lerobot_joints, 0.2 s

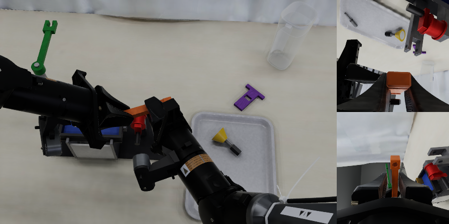R joints 43 96 -33 30 -53 -102, 298 9 208, 81 56 -17, -17 -5 -98, 20. L joints -19 86 -52 -60 46 -99, 282 62 207, 21 -73 -65, 89 41 -17, 16. Camera -15 -45 743, 50 4 -86, 8 -100 0
{"right_j1.pos": 42.6, "right_j2.pos": 96.1, "right_j3.pos": -32.6, "right_j4.pos": 29.8, "right_j5.pos": -53.0, "right_j6.pos": -102.3, "right_grip.pos": 20, "left_j1.pos": -18.7, "left_j2.pos": 85.5, "left_j3.pos": -51.9, "left_j4.pos": -60.4, "left_j5.pos": 46.2, "left_j6.pos": -98.9, "left_grip.pos": 16}

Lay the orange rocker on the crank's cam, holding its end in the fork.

{"right_j1.pos": 42.6, "right_j2.pos": 96.1, "right_j3.pos": -32.6, "right_j4.pos": 29.8, "right_j5.pos": -53.0, "right_j6.pos": -102.4, "right_grip.pos": 20, "left_j1.pos": -18.5, "left_j2.pos": 85.7, "left_j3.pos": -52.2, "left_j4.pos": -60.6, "left_j5.pos": 46.4, "left_j6.pos": -98.5, "left_grip.pos": 3}
